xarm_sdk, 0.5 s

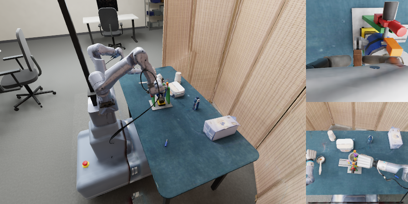R 401 -50 221, 15 2 -99, 6 100 3, 18, tips -7 110 106, -24 129 132, -28 82 82, -48 88 81, -64 89 70. L 495 449 36, 1 50 -86, 100 -1 0, 35, tips -16 105 110, -2 134 135, 8 89 66, 27 85 67, 45 85 61. Camera 66 -923 873, 24 73 -65, 95 -32 -1
right.set_servo_cartesian([401.3, -49.6, 221.0, 178.2, 8.8, 176.1])
right.set_gripper_position(147)
right.move_thumb(-6.9, 110.1, 106.2)
right.move_index(-24.1, 129.1, 132.4)
right.move_middle(-28.0, 81.9, 82.0)
right.move_ring(-47.9, 87.6, 81.0)
right.move_little(-64.2, 89.4, 69.9)
left.set_servo_cartesian([495.4, 448.5, 35.7, 179.8, -30.2, 89.3])
left.set_gripper_position(288)
left.move_thumb(-16.4, 104.6, 109.8)
left.move_index(-2.1, 133.9, 135.5)
left.move_middle(8.2, 88.7, 66.4)
left.move_ring(27.2, 85.5, 67.2)
left.move_little(45.0, 84.7, 60.8)

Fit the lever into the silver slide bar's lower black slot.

right.set_servo_cartesian([397.9, -50.7, 237.8, 178.1, 8.6, 176.1])
right.set_gripper_position(212)
left.set_servo_cartesian([496.6, 456.2, 24.2, 179.4, -29.5, 89.2])
left.set_gripper_position(271)
left.move_thumb(-16.4, 104.4, 110.0)
left.move_index(-2.1, 134.1, 135.5)
left.move_ring(27.2, 85.4, 67.3)
